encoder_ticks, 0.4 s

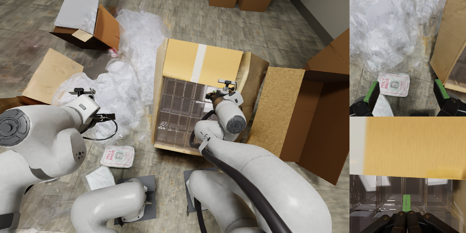R joints -13 -33 0 -171 -3 195 5, 477 -322 533, 81 -17 -56, -21 -98 0, 0. L joints 5 -64 7 -161 2 125 10, 344 275 581, 47 -1 -88, 0 -100 1, 91. Camera 74 -2 1110, 42 -10 -90, -12 -99 6
1902,1675,2051,103,2013,4263,2103,0,2102,1325,2123,217,2066,3476,2166,91

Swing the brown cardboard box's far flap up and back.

1877,1881,2084,193,2031,4378,2093,0,2247,1370,2156,195,2116,3529,2117,91
